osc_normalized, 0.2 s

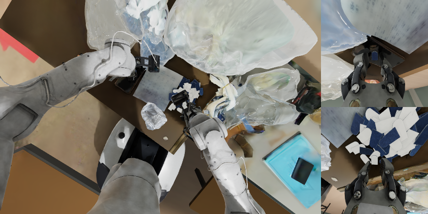R 352 -67 16, 16 21 -97, 81 -59 0, 28. L 412 233 24, 2 -3 -100, -91 -42 0, 26. Camera 369 78 728, -8 -3 -100, 42 -91 0

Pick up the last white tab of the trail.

[-0.002, 0.006, -0.007, -0.002, 0.001, -0.005, 0.62, -0.001, -0.003, 0.020, 0.000, 0.000, 0.000, 0.55]
